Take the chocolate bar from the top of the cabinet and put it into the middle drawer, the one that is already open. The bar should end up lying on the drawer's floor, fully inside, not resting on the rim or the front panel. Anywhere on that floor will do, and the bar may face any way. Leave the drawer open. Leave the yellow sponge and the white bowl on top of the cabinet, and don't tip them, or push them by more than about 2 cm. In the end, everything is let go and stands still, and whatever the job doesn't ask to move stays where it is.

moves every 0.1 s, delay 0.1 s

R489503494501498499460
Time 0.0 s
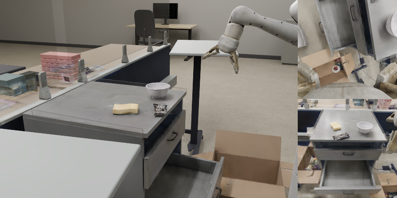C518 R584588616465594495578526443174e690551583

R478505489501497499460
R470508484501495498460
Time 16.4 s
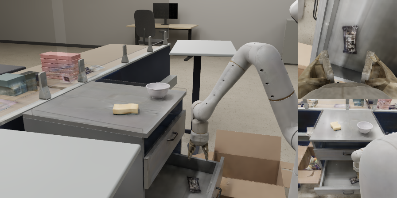C518 R564705602499600500600501496079e622562585

hold
hold
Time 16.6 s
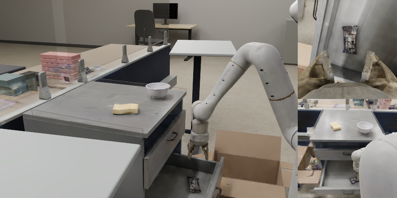C518 R564705602499600500600501496079e622562585

done
